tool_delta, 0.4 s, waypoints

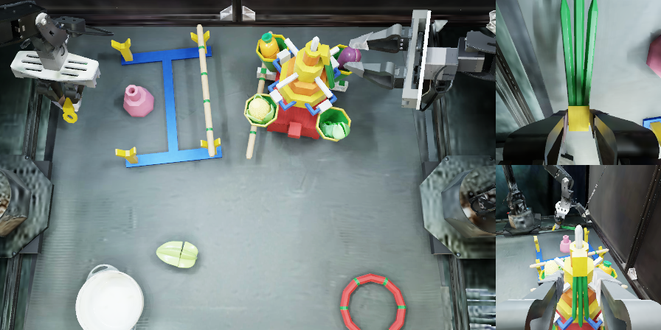R 171 648 355, -93 31 19, 20 0 98, 29. L -354 843 350, -4 96 -27, 99 0 -13, 18. Camera 908, 0 97 26, 100 0 0

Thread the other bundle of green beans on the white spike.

R493463492517492485499 L493519488495498491482
